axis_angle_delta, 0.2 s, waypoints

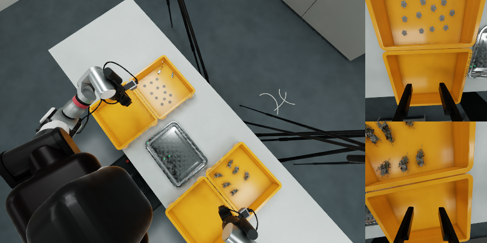R 265 -406 133, 19 -5 -98, -18 -98 2, 50. L 240 399 184, 28 -4 -96, 0 -100 4, 49. Camera 301 -21 1019, 12 14 -98, 78 -63 0

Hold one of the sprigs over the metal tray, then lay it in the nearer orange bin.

right position: 3.6 -0.3 -1.0; rotation: 0.05 -0.21 -0.98 9.6
left gripper: 4.9
